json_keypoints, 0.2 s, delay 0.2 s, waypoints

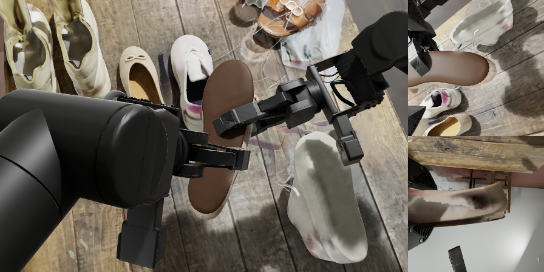R 455 -3 256, -12 98 -13, -7 12 99, 45. L 401 35 329, 27 -37 -89, 47 86 -21, 102. Camera 154 94 964, 39 -9 -92, -23 -97 0
{"right": {"points": [469.8, -121.3, 271.2, 457.5, -7.0, 223.9, 453.1, 0.7, 288.2]}, "left": {"points": [367.7, 79.1, 435.3, 429.4, 87.6, 315.8, 372.0, -17.5, 341.5]}}

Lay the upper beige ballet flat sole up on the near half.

{"right": {"points": [468.9, -119.3, 271.4, 455.1, -2.4, 246.2, 453.9, 0.0, 266.0]}, "left": {"points": [370.6, 71.9, 420.2, 432.7, 79.3, 301.0, 374.9, -25.0, 326.8]}}
